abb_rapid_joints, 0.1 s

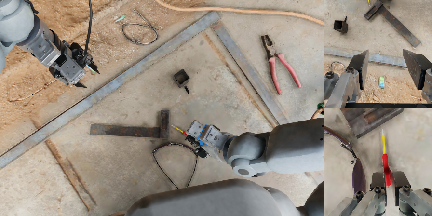R joints -29 45 -77 95 59 -12 27, 250 -85 11, 32 35 -88, 74 -67 0, 8. L joints -12 -44 70 -80 -10 -31 67, 412 147 251, -30 -38 -87, -55 82 -17, 45. Camera 109 27 1451, 16 -3 -99, -19 -98 0
T_ROB_R: MoveAbsJ [-29.4,45.3,-77.5,95.5,58.6,-12.2,27.2], vmax, fine, tool0;
T_ROB_R: g_MoveTo 8.5;
T_ROB_L: MoveAbsJ [-11.6,-43.8,70.0,-79.6,-10.5,-31.1,67.1], vmax, fine, tool0;
T_ROB_L: g_MoveTo 45.3;

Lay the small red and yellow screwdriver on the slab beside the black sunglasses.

T_ROB_R: MoveAbsJ [-29.3,45.3,-77.4,95.5,58.5,-12.2,27.2], vmax, fine, tool0;
T_ROB_R: g_MoveTo 0.0;
T_ROB_L: g_MoveTo 46.4;
